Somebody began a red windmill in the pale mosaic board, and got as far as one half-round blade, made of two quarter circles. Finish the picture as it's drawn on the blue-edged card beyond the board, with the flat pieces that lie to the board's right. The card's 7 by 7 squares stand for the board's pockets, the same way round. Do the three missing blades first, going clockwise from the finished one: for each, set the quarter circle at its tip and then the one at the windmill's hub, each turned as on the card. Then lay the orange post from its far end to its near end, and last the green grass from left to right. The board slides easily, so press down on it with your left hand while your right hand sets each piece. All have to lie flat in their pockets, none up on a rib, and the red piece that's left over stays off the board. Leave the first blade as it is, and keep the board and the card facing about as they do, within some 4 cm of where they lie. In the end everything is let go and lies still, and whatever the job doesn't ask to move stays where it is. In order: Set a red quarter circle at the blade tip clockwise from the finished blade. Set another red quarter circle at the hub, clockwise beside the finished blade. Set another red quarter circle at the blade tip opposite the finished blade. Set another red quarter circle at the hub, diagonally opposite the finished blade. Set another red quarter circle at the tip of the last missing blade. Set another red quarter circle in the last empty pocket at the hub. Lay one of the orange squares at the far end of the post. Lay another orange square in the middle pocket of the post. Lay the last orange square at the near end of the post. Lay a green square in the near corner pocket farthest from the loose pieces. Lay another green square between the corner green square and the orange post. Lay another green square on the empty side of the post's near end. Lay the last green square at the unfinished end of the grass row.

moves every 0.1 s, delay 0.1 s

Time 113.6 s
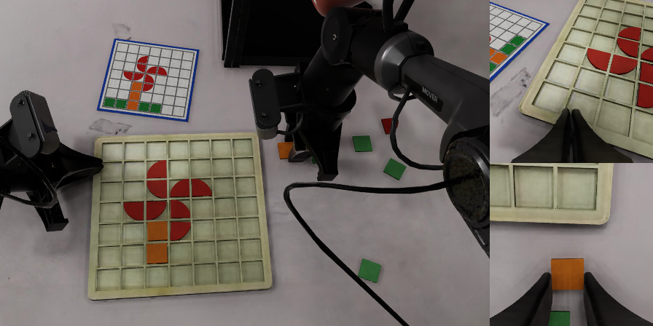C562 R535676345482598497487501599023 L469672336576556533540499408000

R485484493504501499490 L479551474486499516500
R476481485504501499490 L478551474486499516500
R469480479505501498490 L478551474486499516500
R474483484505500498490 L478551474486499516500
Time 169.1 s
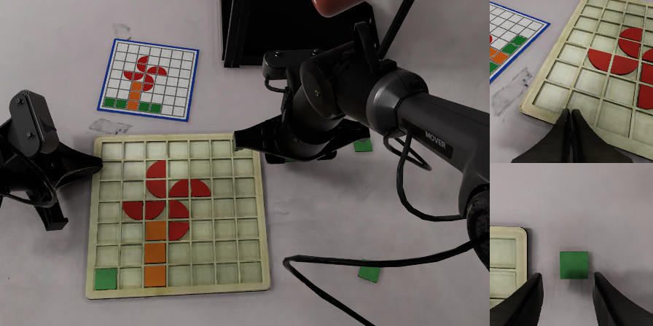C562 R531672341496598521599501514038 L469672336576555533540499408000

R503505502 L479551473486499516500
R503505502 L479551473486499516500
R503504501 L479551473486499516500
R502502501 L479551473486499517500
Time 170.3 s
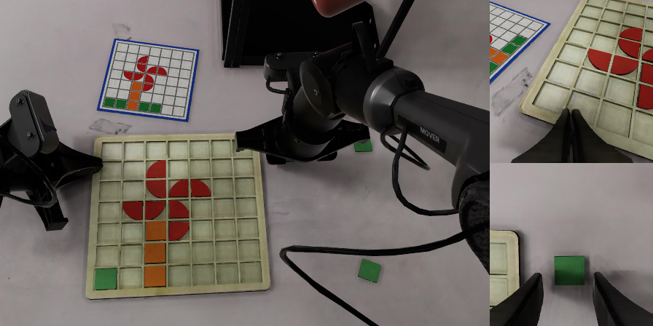C562 R532674342497598519599501512038 L469672336576555533540499408000

R500504501499500499500 L479552473486499516500
R500505500 L479552474486499516500
R502510495497500498500 L479551474486499517500
R504515491495500498500 L479551473486499517500
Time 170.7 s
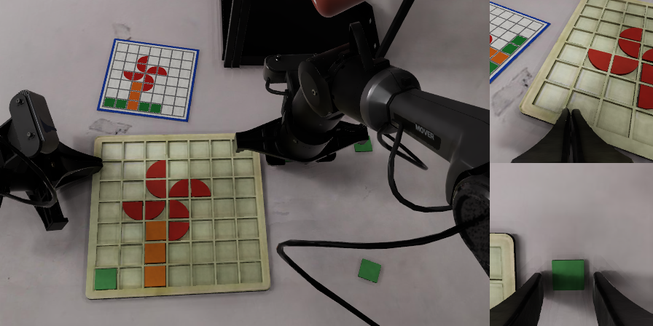C562 R532676342497598517599500512038 L469672336576555533540499408000

R502510494497500499500 L479551473486499516500
R501506497499500499500 L479552473486499516500
R501505498499500499476 L479551474486499517500
R501505497498500499476 L479551474486499517500
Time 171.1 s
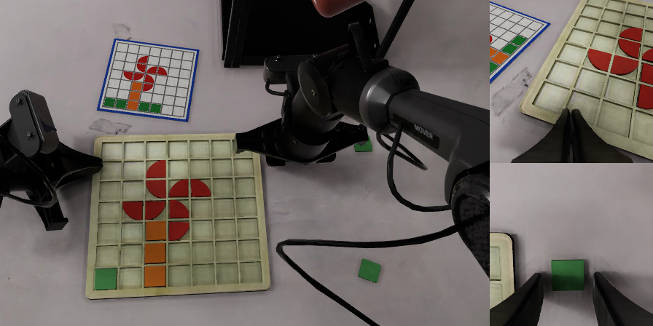C562 R532676342498598517599500512027 L469672336576555533540499408000

R500505496498500499488 L478551473486499516500
R500505497499500499492 L479551473486499516500
R500504498499500500492 L479551473486499517500
R499503499500500500492 L479551474486499516500
R498497500501500500490 L479551473486499516500
R498491502503500501490 L479551473486499516500
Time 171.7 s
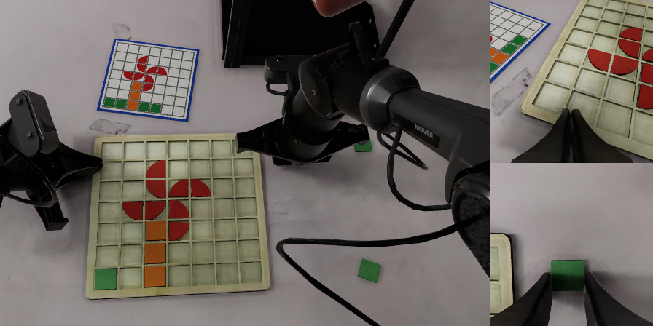C562 R532676342498598517599500512023 L469672336576555533540499408000

R490487496 L479551473486499517500
R482483490502500500490 L479551474486499517500
R473482481501500500490 L479551474486499516500
R467482475 L479551474486499516500
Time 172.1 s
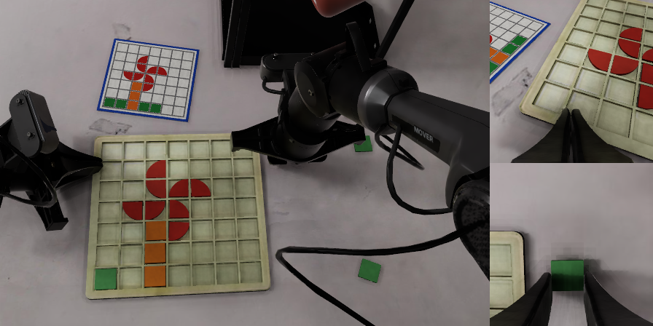C562 R528673340497598518599501511023 L469672336576555533540499408000

R472485478500500500490 L479551473486499517500
R472488477 L479551474486499516500
R471489475499501500490 L479552473486499516500
R469489473 L479551473486499517500
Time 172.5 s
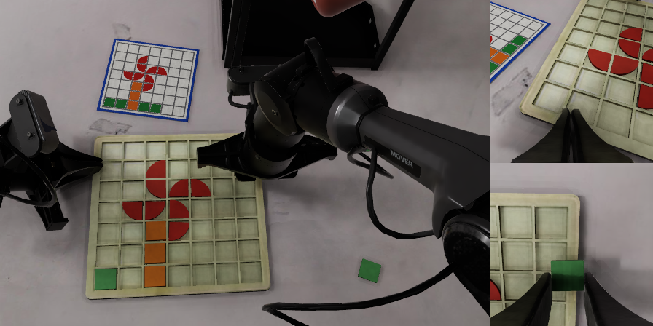C562 R518671332497599516599501511023 L469672336576555533540499408000

R468489472499500499490 L479551473486499517500
R467489472499500499490 L479551473486499516500
R467489473499500500490 L479551473486499516500
R466491473499501500490 L479551473486499516500
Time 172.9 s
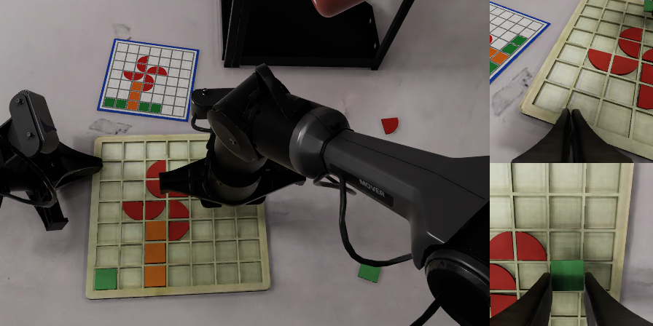C562 R508669321499599512599500511023 L469672336576555533540499408000

R466493472498501499490 L479551473486499517500
R466495472497501499490 L479551473486499517500
R468498470497501498490 L478551474486499516500
R468500469496501498490 L479551474486499516500
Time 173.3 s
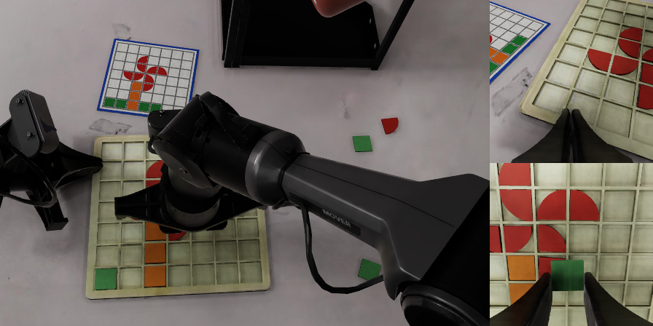C562 R497668312500600510599499511023 L469672336576555533540499408000

R468501469496502498490 L479551474486499516500
R471502472496502498490 L479551473486499517500
R476503475496502498490 L479551473486499517500
R480503479497501498490 L479551473486499516500
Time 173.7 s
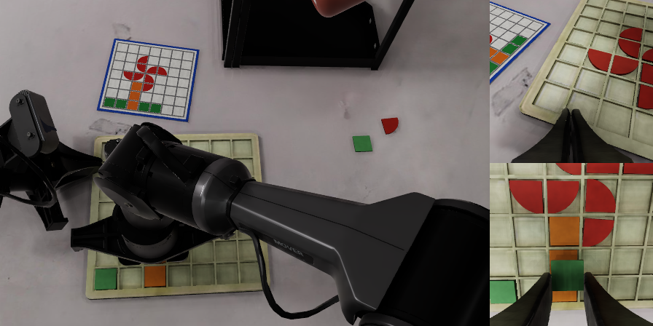C562 R488669303503600506599496510023 L469672336576555533540499408000

R486501485498501498490 L479551474486499516500
R489502487498501498490 L479551474486499516500
R490502489 L479551473486499516500
R491503489498501499490 L479551473486499517500
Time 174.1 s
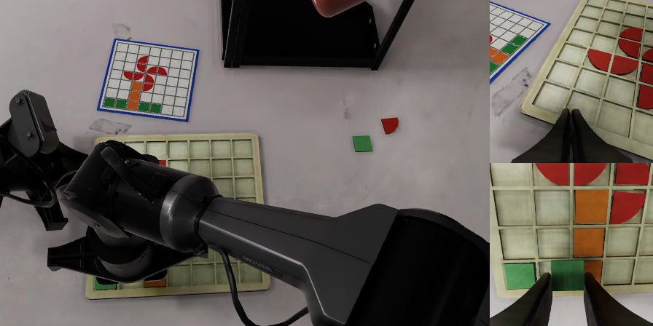C562 R485671299506600503599494509023 L469672336576555533540499408000

R492502490 L479551474486499516500
R496503493499501498490 L479551473486499516500
R498504495 L479551473486499517500
R500505496499501498490 L479551474486499517500
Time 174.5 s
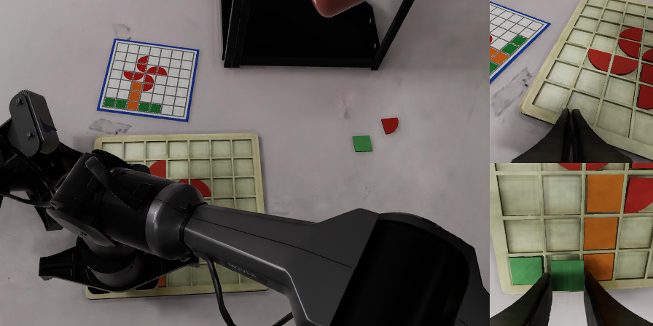C562 R483673297508600501599492509023 L469672336576555533540499408000

R500505497 L479551473486499516500
R500503497 L478551474486499516500
R499501498 L479551473486499517500
R499501498 L479551474486499516500
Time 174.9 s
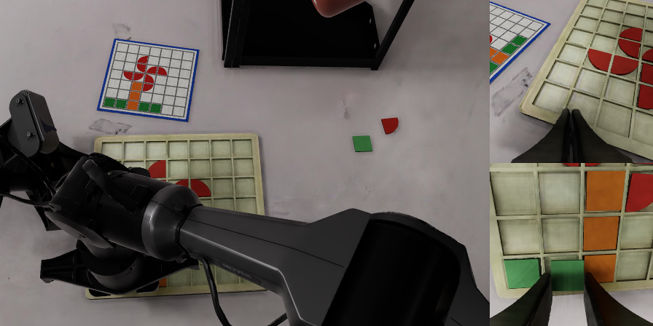C562 R484674296509600501599491509023 L469672336576555533540499408000

R499501498 L478552473486499516500
R499501498 L479551473486499517500
R499501498 L479551474486499517500
R499501498 L479551473486499516500
R500500498 L479551473486499516500
R498501499500499499490 L479551474486499517500
R497502501499498499490 L479551474486499517500
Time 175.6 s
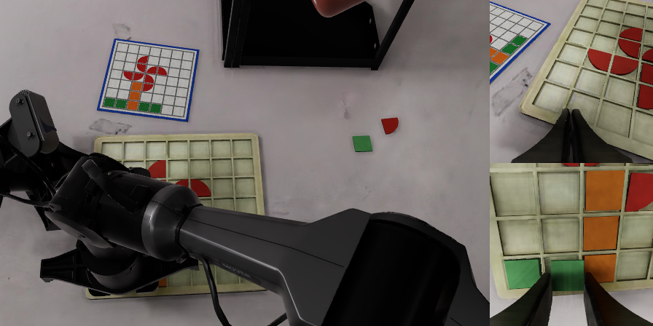C562 R484674296509600501599491508023 L469672336576555533540499408000

R494501502500498501490 L479551473486499516500
R492500503 L479551473486499516500
R493500503 L479551474486499516500
R493499504501499503490 L479551474486499516500
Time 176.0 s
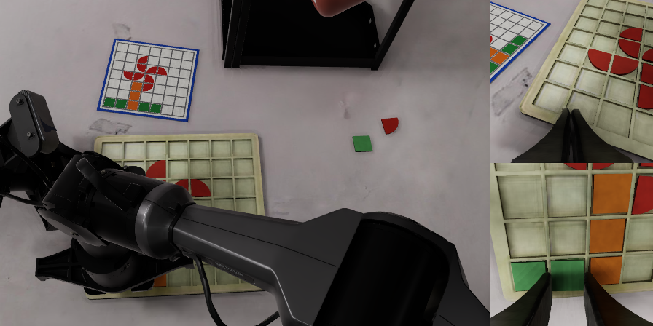C562 R482674297510600501599490508023 L469672336576555533540499408000

R493498506502499504490 L479551473486499517500
R492498506503499504490 L479551474486499516500
R491497508504499505490 L479551474486499516500
R490497511504499506490 L479551474486499517500
R489497510504499506490 L479551474486499517500
R490497510504499505490 L479551473486499516500
R490497510504499505490 L479551474486499516500
R489497509504499506490 L479551473486499516500
R489497509504499506490 L479551473486499516500
R490497509504499505490 L479551473486500517500
R490497509504499505490 L479551474486499517500
R490497509504499505490 L479551474486499516500
R495498503502499502516 L479551473486499516500
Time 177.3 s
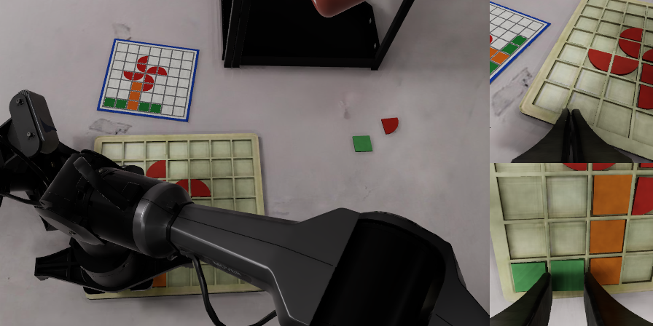C562 R482674297510600501599490508023 L469672336576555533540499408000

R501499497499500499516 L479551473486499516500
R501499497499500499510 L479551473486499517500
R505498495498500497500 L479551473486499517500
R505493496498500497500 L479551473486499516500
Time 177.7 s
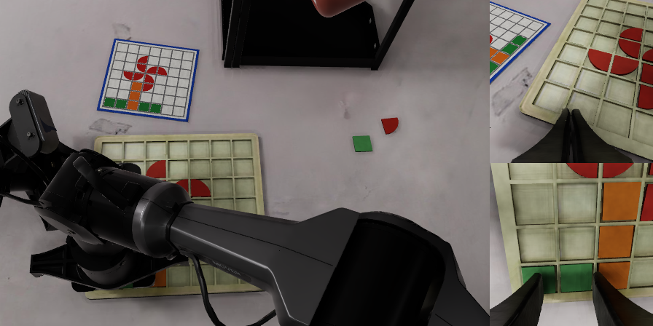C562 R480674298507600502599493508037 L469672336576555533540499408000

R506489496498500497500 L479551473486499516500
R515487502500499498500 L479551473486499517500
R524487508502499499500 L479551473486499517500
R535487516503499500500 L479551474486499516500
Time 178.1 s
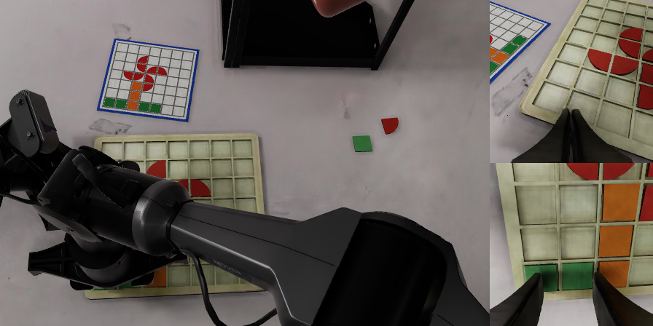C562 R482672298507600502599493508037 L469672336576555533540499408000

R540488523504499501500 L479551474486499516500
R537489522504499501500 L479551473486499517500
R538491521504499501500 L479551473486499516500
R539492521503499500500 L479551473486499516500
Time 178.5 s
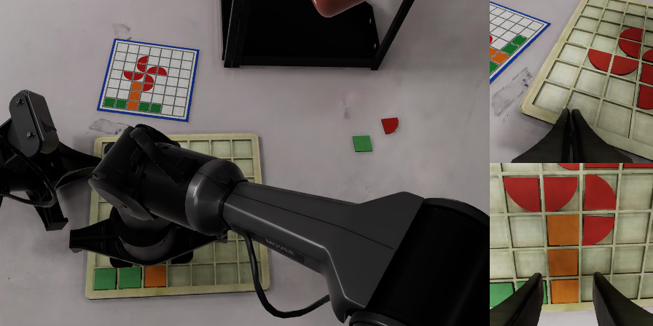C562 R492670306504600506600496508037 L469672336576555533540499408000

R542492523503499500500 L479551473486499516500
R544493524504499500500 L479551473486499517500
R544493523504498500500 L479551473486500517500
R544494523504498500500 L479551473486499516500
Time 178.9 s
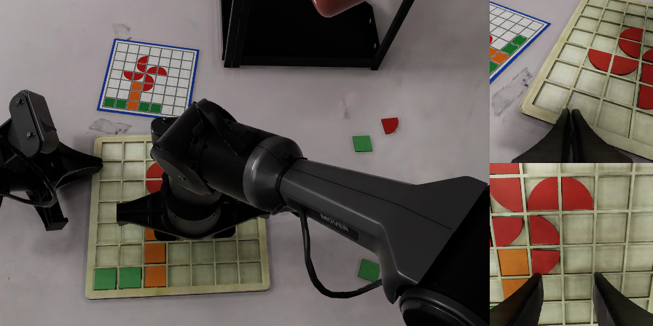C562 R504669314501599510600498508037 L469672336576555533540499408000

R544495522503498499500 L479551474486499516500
R544496522503499499500 L479551473486500517500
R544496521503499499500 L479551473486499517500
R544497521503498499500 L479551474486499516500
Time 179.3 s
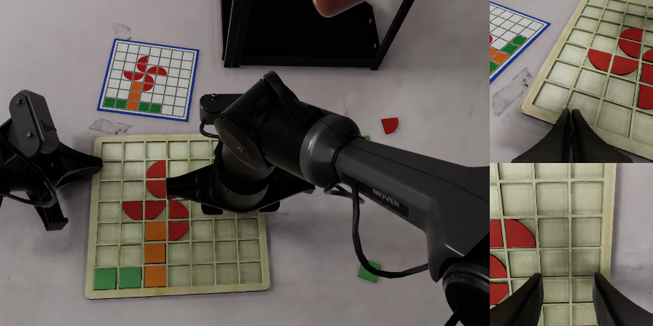C562 R516669323500599514600499508037 L469672336576555533540499408000

R544497520503498499500 L479551474486499516500
R543498520502498499500 L479551473486499517500
R531497512 L479551473486499517500
R530498511501499500500 L479551474486499516500
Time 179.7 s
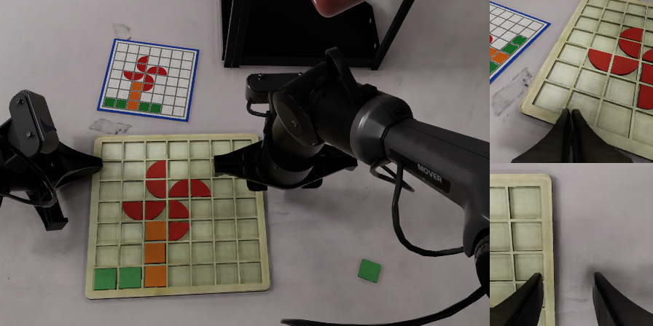C562 R528669331500598517600499509037 L469672336576555533540499408000

R533499512 L479551473486499516500
R539500515501500500500 L479551474486499517500
R528499509 L479551474486499517500
R529501509 L479551474486499516500
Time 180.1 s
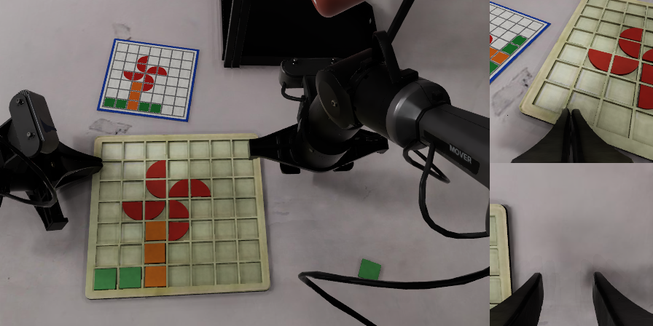C562 R538669338499598520600499509037 L469672336576555533540499408000

R532503510499499500500 L479551473486499516500
R536505513 L479551473486499517500
R527504510 L479551474486499517500
R522503508 L479551473486499516500
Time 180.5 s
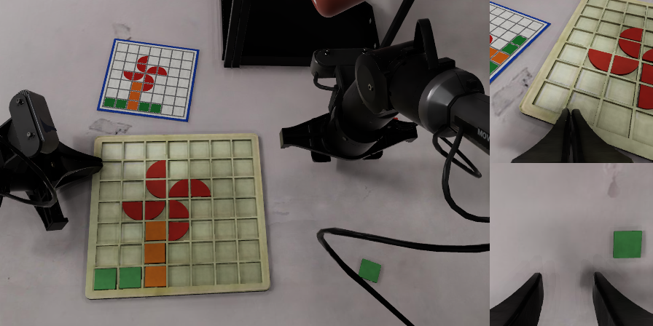C562 R548670342499598520600499510037 L469672336576555533540499408000

R519503507499499500500 L479551473486499516500
R519503507 L479551474486499517500
R517503505 L479551473486499517500
R514503504 L479551473486499516500
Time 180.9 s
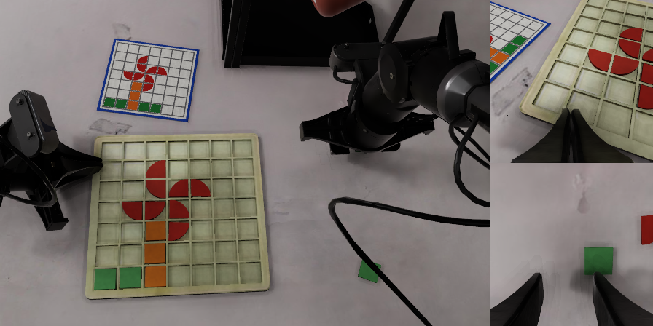C562 R553672346499598521599499511037 L469672336576555533540499408000

R509501501 L479552473486499516500
R508501500 L479551474486500517500
R508502500 L479551473486499517500
R508503500 L479551474486499516500
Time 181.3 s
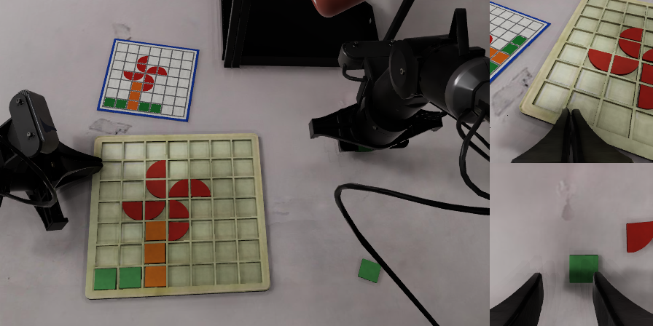C562 R556672347498598521599499511037 L469672336576555533540499408000

R509503501 L479551473486500516500
R509502501 L479551473486499517500
R507501500 L479551474486499516500
R504500498 L479551473486499516500
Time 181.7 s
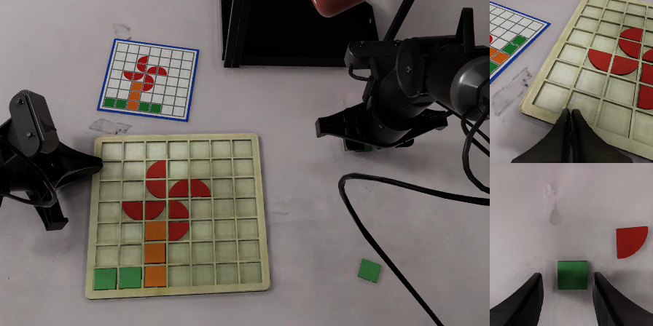C562 R558674348498598521599499511037 L469672336576555533540499408000

R502500497 L479551473486499517500
R501499497 L479551473486500517500
R501499497 L479551473486499516500
R501499497 L479551474486499516500
R501499497 L479551474486499517500
R501500497 L479551474486499517500
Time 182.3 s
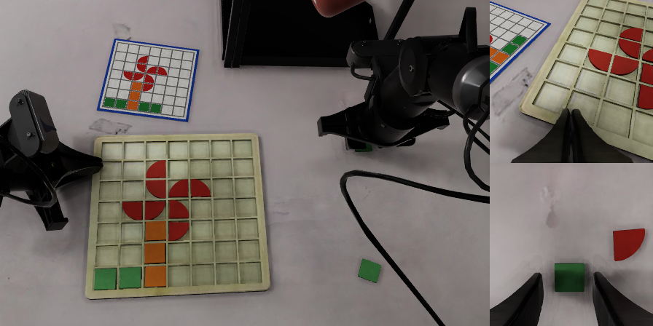C562 R558674348498598521599500511037 L469672336576555533540499408000

R501500497 L479551473486499516500
R501500497 L479551473486499516500
R500500497 L479551474486500517500
L479551473486500517500
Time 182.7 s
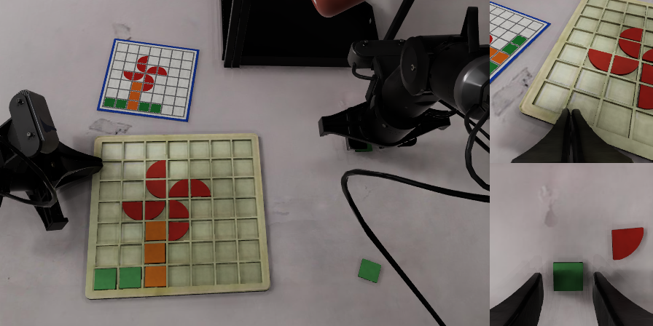C562 R558674348498598520599500511037 L469672336576555533540499408000

L479551474486499516500
L479551474486499516500
L479551473486499517500
R500502499 L479551473486499517500
R500504498499500500500 L479551473487500516500
R500506497 L479551473486499516500
R500508496497500500500 L479551473486499517500
R502515491495500500500 L479551474486499517500
R503520487492500499500 L479551473487500516500
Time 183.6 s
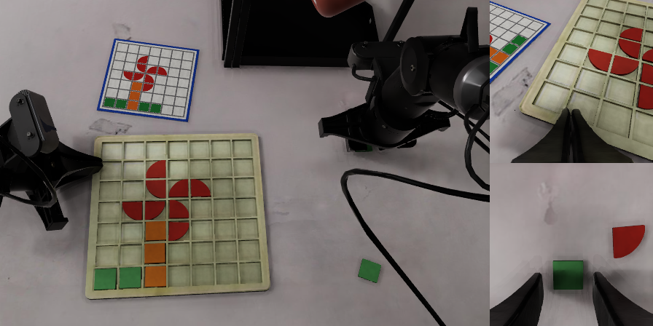C562 R558675347498598519599500511037 L469672336576555533540499408000

R502513492495500499500 L479552473486499516500
R501505497499500500500 L479551473486500517500
R501504497499500500476 L479551473486499516500
R501504498499500499476 L479551474486499516500
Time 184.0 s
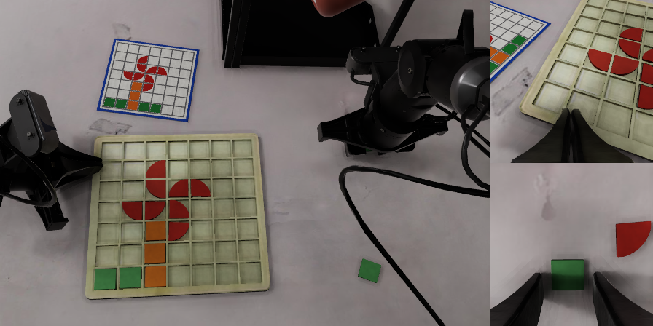C562 R559676347498598517599500511026 L469672336576555533540499408000

R501505497498500499488 L479551474487500517500
R501505497498500500492 L479551473486499517500
R500503498499500500492 L479551473486499516500
R500502499500500500492 L479551474486499516500
R500496501501500500490 L479551474487500517500
R500491503503500500490 L479551473486499517500
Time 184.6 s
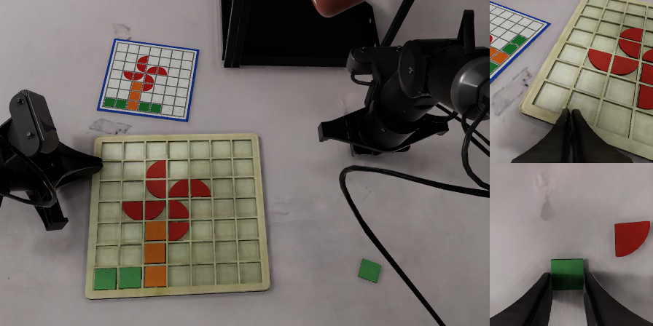C562 R559676347498598517599500511023 L469672336576555533540499408000

R491487497 L479551473486499516500
R482484492 L479551473486500516500
R473486483 L479551473487500517500
R465489477499500499490 L479551474487499517500
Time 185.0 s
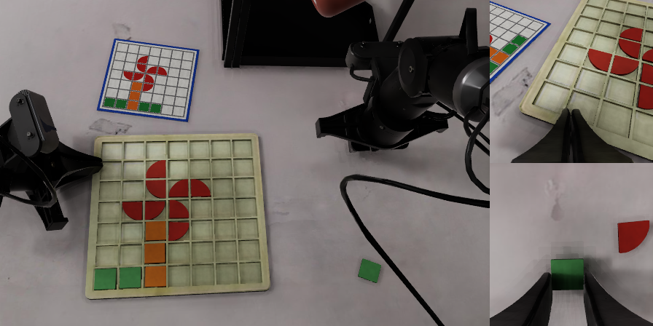C562 R554672346497598520600501510023 L469672336576555533540499408000

R471492479 L479551473486499517500
R471493478 L479551473486500516500
R470493476499500499490 L479551474486500516500
R468494474 L479551474487499517500
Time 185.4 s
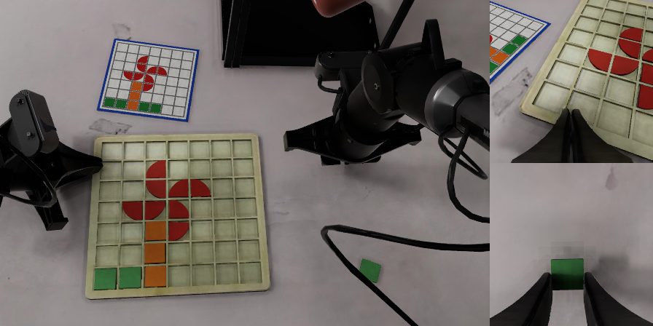C562 R544669338498598519600500510023 L469672336576555533540499408000

R466495473498500499490 L479551474487499517500
R466496472 L479551473487500517500
R466496472498501498490 L479552473486499516500
R466497472498501498490 L479551473486499516500
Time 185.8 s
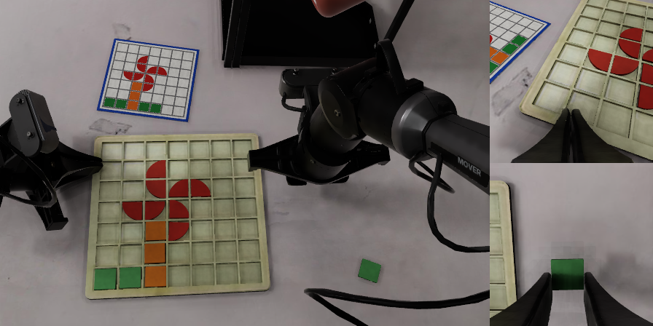C562 R532668329498599516600500509023 L469672336576555533540499408000

R466498472497501498490 L479551473486499516500
R467498472 L479551473486499517500
R467498473498500499490 L479551473487500517500
R466498474498500499490 L479551473487500516500
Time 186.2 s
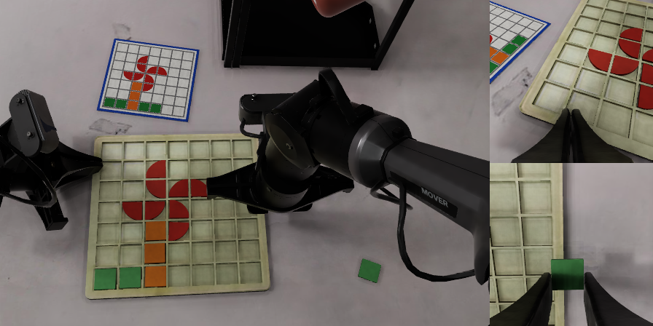C562 R521668319500599512600499509023 L469672336576555533540499408000

R465497475497500499490 L479551474487499517500
R477498483 L479551473486499517500
R477502482497501498490 L479551473486499516500
R474505478496501498490 L479551473486499516500
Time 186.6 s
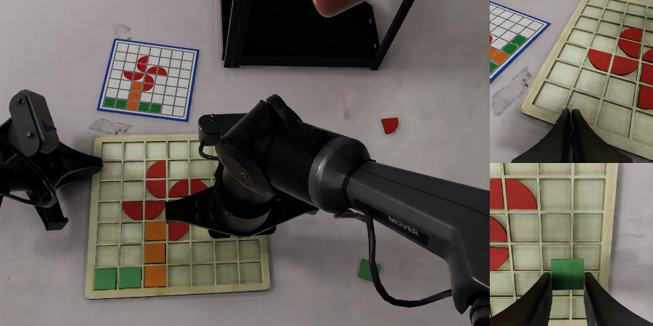C562 R512667312501599510600498509023 L469672336576555533540499408000

R469506474496501498490 L479551473487500517500
R478505480497501498490 L479551473487500517500
R480505482497501498490 L479551474487499516500
R482506483496501497490 L479551474486499516500
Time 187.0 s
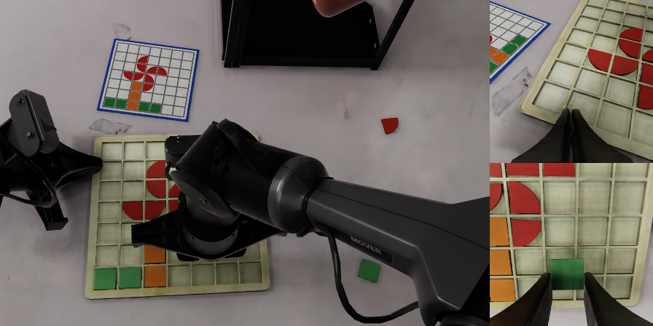C562 R504668305503600507600497509023 L469672336576555533540499408000

R481507483496501497490 L479551473486499517500
R485506485497501498490 L479551473486499516500
R488506487497501498490 L479551473486499516500
R490507489498501497490 L479551474487499517500
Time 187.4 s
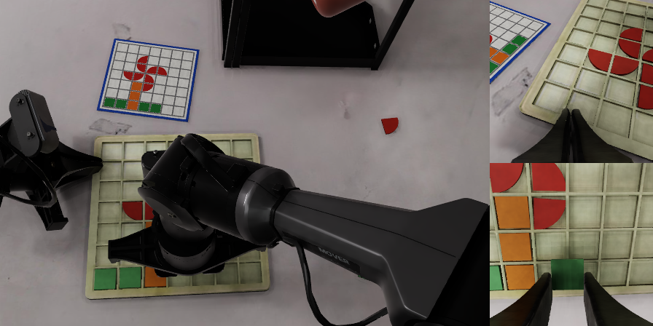C562 R499669301505600504599495509023 L469672336576555533540499408000

R492507490498501497490 L479551473487500517500
R493506491498501498490 L479551473486500517500
R496507493498500498490 L479552473486499516500
R499508495498500497490 L479551474486499516500
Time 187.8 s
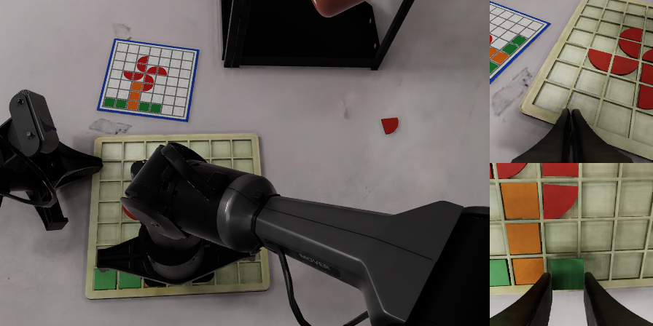C562 R497671298507600502599493509023 L469672336576555533540499408000

R501509496498500497490 L479551474487500517500
R502509496498500497490 L479551473487499517500
R501507497 L479551473486499517500
R500505497 L479551473486500516500
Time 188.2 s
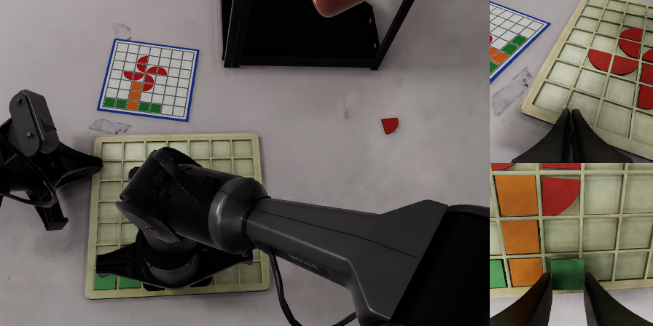C562 R498673298509600501599491509023 L469672336576555533540499408000

R499503498 L479551474486499516500
R499503498 L479551474486499517500
R499502498 L479551473486499517500
R500502498 L479551474486499516500
R499502498 L479551473486499516500
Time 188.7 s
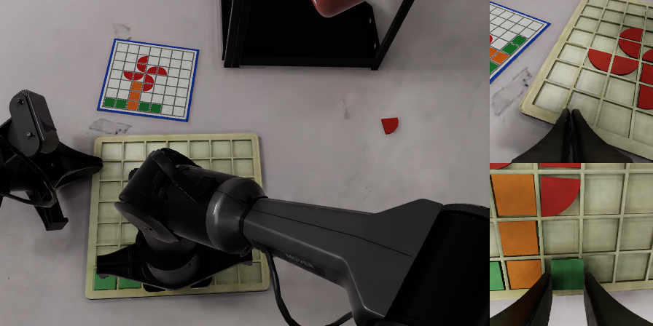C562 R498674298509600500599491509023 L469672336576555533540499408000

R499501498 L479551473486499517500
L479551473486499517500
L479551473486499516500
L479551473486499516500
